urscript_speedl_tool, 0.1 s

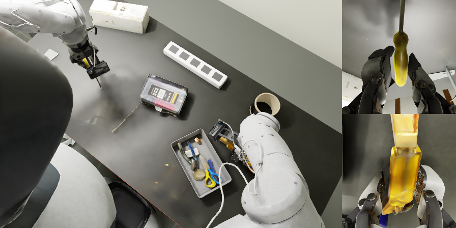R 241 943 208, 0 100 0, 64 0 77, 44. L -296 841 508, 0 100 0, -85 0 -52, 18. Camera 961, 0 94 35, 100 0 0

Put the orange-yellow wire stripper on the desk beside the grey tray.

speedl(in_tool([0.004, 0.002, 0.011, 0.00, 0.00, 0.00]), a=5) # right
rq_move(249) # right
speedl(in_tool([0.000, 0.000, 0.000, 0.00, 0.00, 0.00]), a=5) # left
rq_move(255) # left
